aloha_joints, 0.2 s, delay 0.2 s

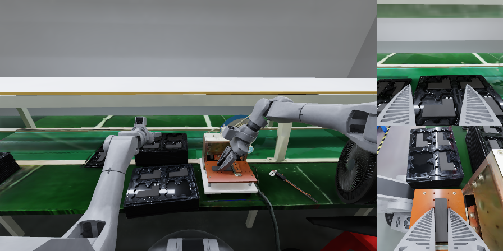R joints -4 -44 -94 -68 30 -13 68, 332 -137 139, -2 47 -88, 100 4 -1, 28. L joints 67 0 -1 -102 1 54 0, 520 249 211, 91 3 -42, 3 -100 -1, 119. Base. Camera -240 27 657, 89 -1 -46, 0 -100 1
[1.174, 0.003, -0.017, -1.774, 0.014, 0.936, 0.006, 0.99, -0.076, -0.774, -1.641, -1.193, 0.530, -0.230, 1.186, 0.24, 0.000, 0.000, 0.000]

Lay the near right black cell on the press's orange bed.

[1.174, 0.003, -0.017, -1.774, 0.014, 0.936, 0.006, 0.99, -0.076, -0.786, -1.641, -1.211, 0.532, -0.236, 1.172, 0.36, 0.000, 0.000, 0.000]
